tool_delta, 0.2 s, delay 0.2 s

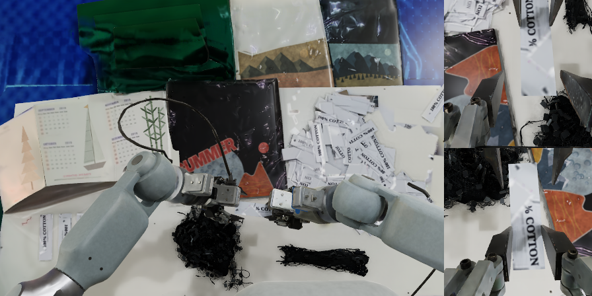R 108 1311 185, -50 86 6, 13 0 99, 30. L 48 1320 197, 64 77 -8, -13 0 -99, 55. Camera 1408, 0 97 25, 100 0 0

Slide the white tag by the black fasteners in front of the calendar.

R500503499499500500498 L501501501500500500471
